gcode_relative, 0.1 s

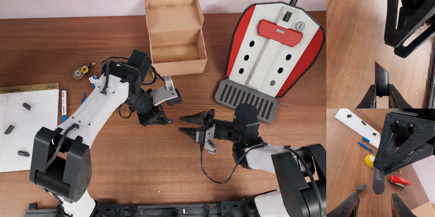R 255 -39 136, 23 96 -15, 76 -9 65, 33. L 266 18 144, -24 -54 -80, -87 -24 43, 12. Camera 18 25 913, 35 -1 -94, -3 -100 0

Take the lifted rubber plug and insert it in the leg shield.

T1 G91 G1 X1.0 Y1.7 Z-0.3 A0.0 B0.0 C0.0 S33.8
T2 G91 G1 X0.0 Y0.0 Z0.0 A0.0 B0.0 C0.0 S5.4
